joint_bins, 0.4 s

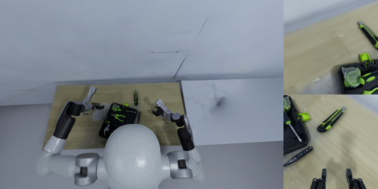R joints -9 33 1 -126 3 57 45, 387 -165 126, 53 50 -69, 70 -72 2, 38. L joints -15 63 15 -107 -64 68 -11, 431 283 134, 39 -35 -85, -47 -87 14, 41. Camera 45 -29 1193, 41 -3 -91, -3 -100 1

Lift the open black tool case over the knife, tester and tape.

146 135 96 127 123 132 135 141 67 143 201 142 102 128 127 145
